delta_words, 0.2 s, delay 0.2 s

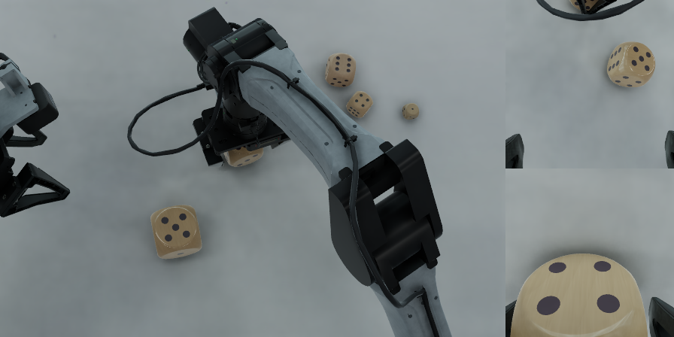R 70 949 324, 6 99 -12, 94 -2 34, 80. L -177 822 256, 69 72 3, 42 -36 -83, 92. Camera 972, 8 95 30, 100 -9 0

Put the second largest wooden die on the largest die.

R left 5 up 2 away 6 tipaway 2 tipleft 2 open 1 L right 0 open 1
